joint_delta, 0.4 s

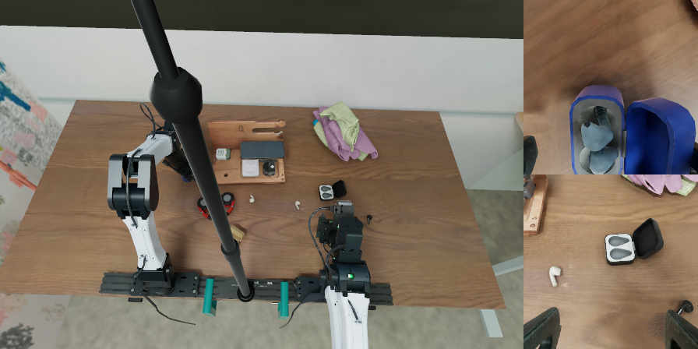R joints 0 9 18 -42 0 0, 194 -255 147, 83 -3 -56, -3 -100 2, 63. L joints 0 115 77 -44 6 35, 396 242 43, 15 -9 -98, -56 -83 -1, 86. Camera -152 -36 1001, 49 0 -87, 3 -100 1

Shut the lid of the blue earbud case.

L535502583435511536501
